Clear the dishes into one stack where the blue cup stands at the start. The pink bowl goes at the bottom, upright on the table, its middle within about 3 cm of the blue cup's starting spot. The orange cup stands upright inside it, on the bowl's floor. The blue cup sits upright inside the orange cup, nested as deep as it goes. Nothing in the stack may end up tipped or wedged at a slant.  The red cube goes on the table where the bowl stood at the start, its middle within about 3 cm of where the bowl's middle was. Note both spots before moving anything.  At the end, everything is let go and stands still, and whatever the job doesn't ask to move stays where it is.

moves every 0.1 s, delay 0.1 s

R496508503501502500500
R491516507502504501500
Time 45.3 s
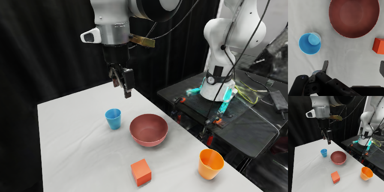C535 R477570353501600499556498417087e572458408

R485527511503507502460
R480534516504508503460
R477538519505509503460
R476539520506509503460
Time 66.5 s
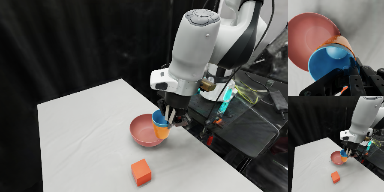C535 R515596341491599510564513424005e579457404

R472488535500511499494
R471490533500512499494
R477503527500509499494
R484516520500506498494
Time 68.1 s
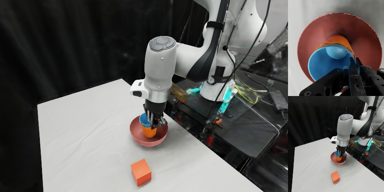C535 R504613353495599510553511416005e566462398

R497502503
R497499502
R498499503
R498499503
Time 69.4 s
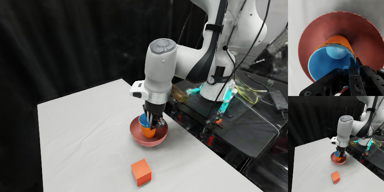C535 R503613353493599511553513416005e566463398

R501499501500500500524
R501499500500500500524
R501499500500500500514
hold
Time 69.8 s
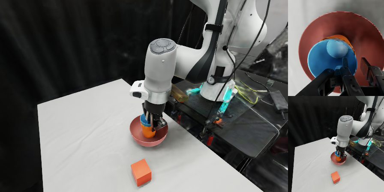C535 R503613353493599511552513416029e566463398

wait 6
R501489500
R501479500
R503467497
R505455495
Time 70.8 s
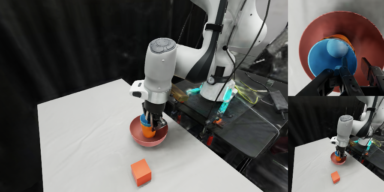C535 R503611353493599511553513416030e568462399

R512459485502500501500
R518467477503500501500
R518479478
R518490477503499501500
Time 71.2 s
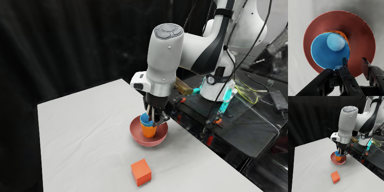C535 R506602348491599513552516416030e572459401

R514496480503499501500
R511498482503499501500
R509499484
R506499487
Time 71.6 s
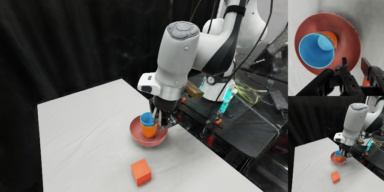C535 R510602343489598514553518417030e574459401

R504503489503500500500
R503505490
R503508490
R503510489
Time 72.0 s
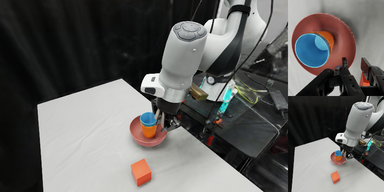C535 R511602342489598516553519417030e574460399

R503511489502500500500
R502509490
R501507491
R500505492
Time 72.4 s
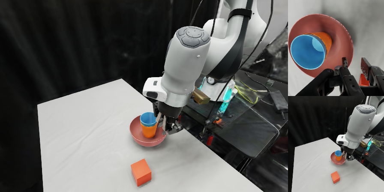C535 R512604340488598517552520417030e573460398

R499503493
R499502495
R499502497
hold
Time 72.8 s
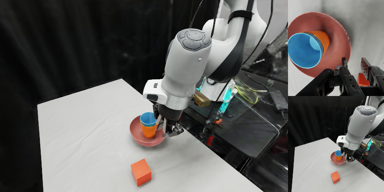C535 R512605339488598517553520417030e572461397

hold
hold
R500499502
hold
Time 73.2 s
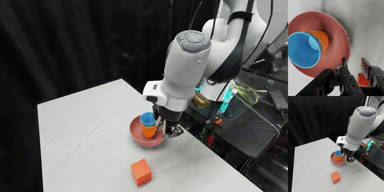C535 R512605339489598517553521417030e571461396

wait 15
R500510502
R499521504
R497536507
R496549508
R496553506
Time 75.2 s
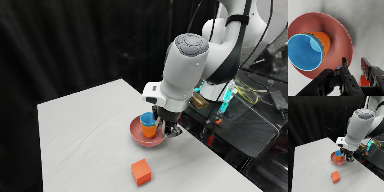C535 R511609341488598518552521418030e569463394

R496552505
R497537501
R497523498
R497512495
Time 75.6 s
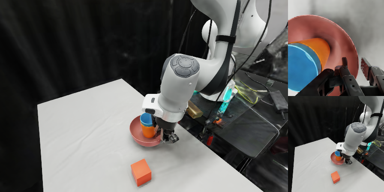C535 R511621344490598518553521418030e564467390

R496506493
R496505493
R497506495
R498506497500500500470
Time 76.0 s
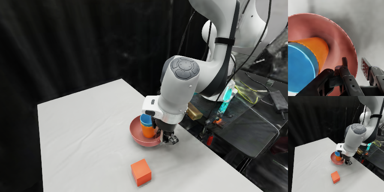C535 R511621343489598517553521418030e563467389

R498506499500500500470
R499504500500500500470
R499502500500500500486
hold
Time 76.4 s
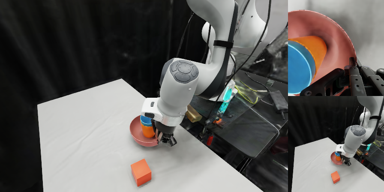C535 R510622342489598517553521417003e562468388

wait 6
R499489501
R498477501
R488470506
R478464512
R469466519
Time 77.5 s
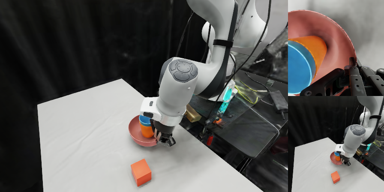C535 R506619342487598518552522418003e562468390

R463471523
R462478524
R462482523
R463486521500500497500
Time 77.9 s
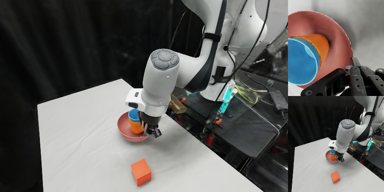C535 R493615349486597518552523418000e561467392

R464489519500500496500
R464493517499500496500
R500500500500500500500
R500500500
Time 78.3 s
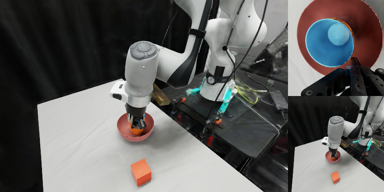C535 R482612355485597518552524418000e558468394

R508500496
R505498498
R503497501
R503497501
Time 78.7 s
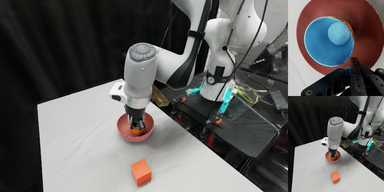C535 R483613354485597519552524418000e558468394

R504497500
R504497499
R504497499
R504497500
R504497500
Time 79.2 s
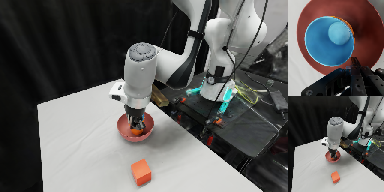C535 R483613353485597519552524418000e558468393

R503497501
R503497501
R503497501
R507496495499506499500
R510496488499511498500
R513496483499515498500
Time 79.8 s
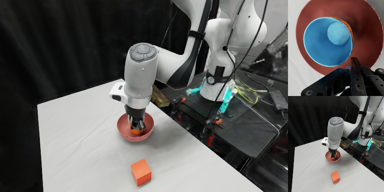C535 R484613353485597518549523416000e558468393

R515497482499515497500
R512497482500514497500
R509497485500511497500
R507497487500510496528
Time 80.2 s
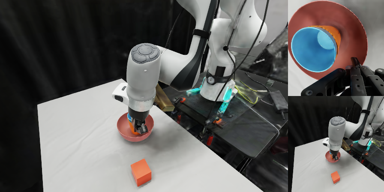C535 R488612349488597519538522410000e559468392

R507498488500509496528
R507499488500509496527
R507500487500509497515
R507501488500507497500
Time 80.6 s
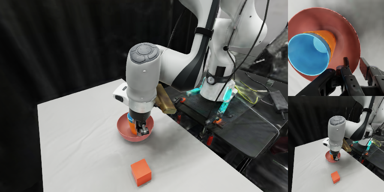C535 R490612347491598519531521407028e560468391

R505501490500505497500
R503501492500503497500
R501501493500502497500
R501501493500502497500
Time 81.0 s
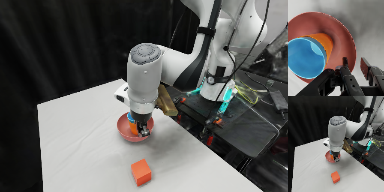C535 R491612346491598519528521406028e560468391

R501501493500502497500
R500501494
R498502496
R497504498
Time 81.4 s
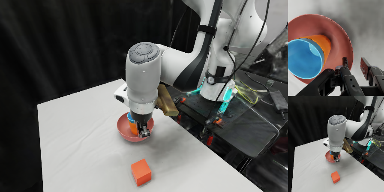C535 R492611345493598520526521406028e560468391

R497505500
R497505501
R498504501
R499502500
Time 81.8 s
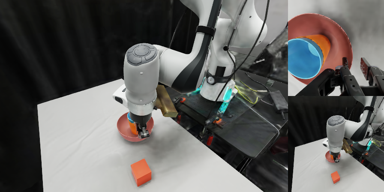C535 R491612345494598520526521406028e559469390

hold
hold
hold
hold
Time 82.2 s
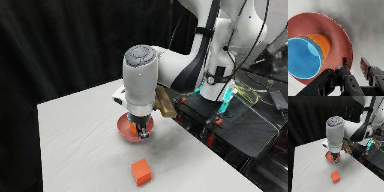C535 R491613344495598520527520406028e558470390

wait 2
R500510502
R499521504
R499530506
R499536509
R499529509
R498518508
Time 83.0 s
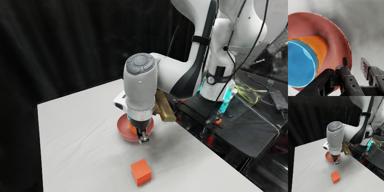C535 R491620345496598519527519406028e556472388

R497508506
R496501504
R496499503
R497499503
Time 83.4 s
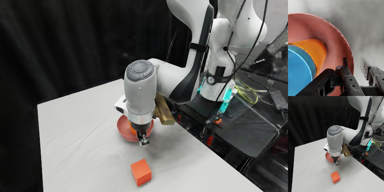C535 R491623346496598518527519406028e554474387

R498499503501499502472
R499499502501499502472
R500499501501500501472
R501500501501500501488
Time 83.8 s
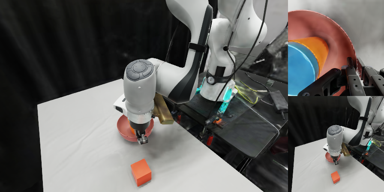C535 R490622346495598519528520406003e554474387

R502500500
hold
R502500501
R501500502
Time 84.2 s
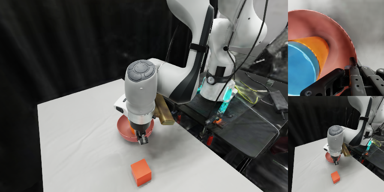C535 R490622346494598519528520406003e554474387

R501500502
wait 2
R498489503
R496478504
R483474511500497500497
R473471516500494499497
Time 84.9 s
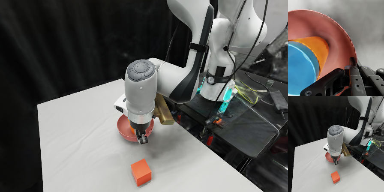C535 R489621347493598520527521406003e555473388

R463475521500491499497
R456481524500490499497
R455487523500490499497
R459491520500490499497
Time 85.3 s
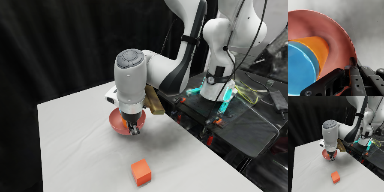C535 R479616354492598519534521408003e554472391

R466495514500491499497
R472503508500492498497
R477509504500493498497
R480514501500494499497
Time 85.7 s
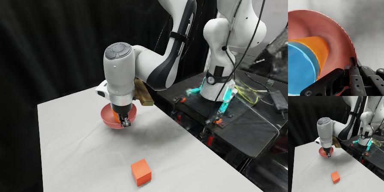C535 R471614359491598519539521410003e552472393

R482514499500495499497
R485514497500496499497
R487512497500496499497
R488511496499497500497
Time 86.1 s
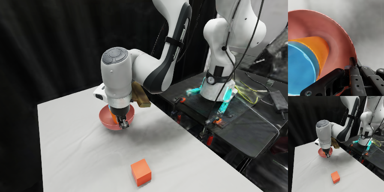C535 R470618360491598519541521411003e549475392

R488511496499497500497
R489511496
R489510497
R489507496
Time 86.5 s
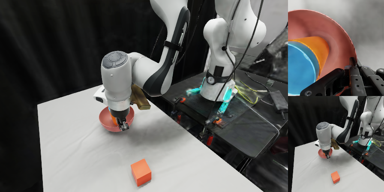C535 R470621360491598519541521411003e548476391

R489505496
R489503496
R490502496
R490502496
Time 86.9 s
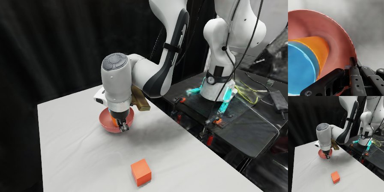C535 R469621359491598519542521412003e547477391

R491502497
R494502498
R497502499
hold
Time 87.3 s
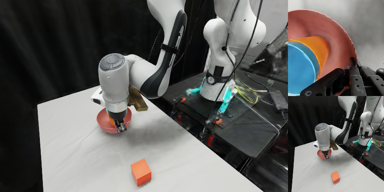C535 R466622359490598519543521412003e546478391

R502500498
R503499498
R503498498
R502498499
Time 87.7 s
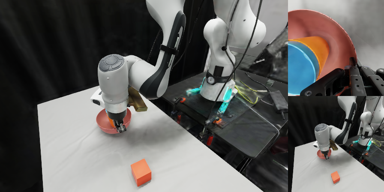C535 R467622359490598519543521412003e546478391

R502498500
R501498501
R501498501
R501498501
R502498500
R502498500
R502498500
R502498500
R502498500
R502498500
R502498500
R502498500
R502498500500500500521
R502499501500500500521
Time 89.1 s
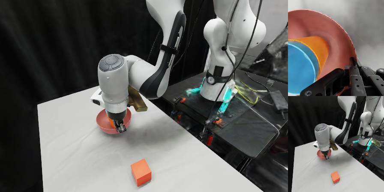C535 R466622359490598518543521412003e546478391

R502500501500500499521
R503501501500500499509
R504502502
R503502501
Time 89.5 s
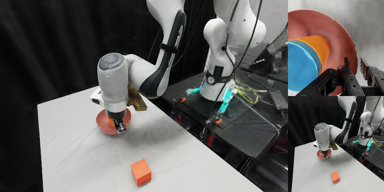C535 R466621359490598518543521412024e546478391

R503502501
R502501500
hold
hold
